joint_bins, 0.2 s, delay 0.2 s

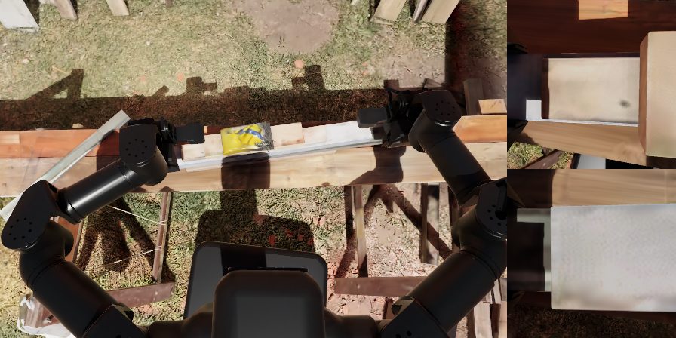R joints -79 -55 96 -70 -3 9 74, 529 -409 38, 0 0 -100, 99 10 0, 68. L joints -75 54 -88 -112 -2 65 -81, 456 264 69, 0 1 -100, -99 -12 0, 63. Camera 158 13 1015, 26 -1 -97, -2 -100 0

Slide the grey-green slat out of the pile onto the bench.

128 129 128 139 128 118 128 67 128 128 128 128 128 128 128 55
